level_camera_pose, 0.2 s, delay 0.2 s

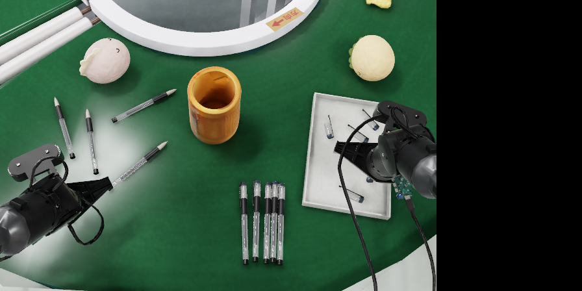R 295 815 369, 12 95 29, -92 0 39, 25. L -246 818 297, -18 93 33, -87 0 -49, 20. Camera 850, 2 89 45, 100 -2 0
R574704342512595529408500539025 L438704324482593533413500451020

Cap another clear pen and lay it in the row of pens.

R574707342512595529408500539026 L438708324481593533413500450020
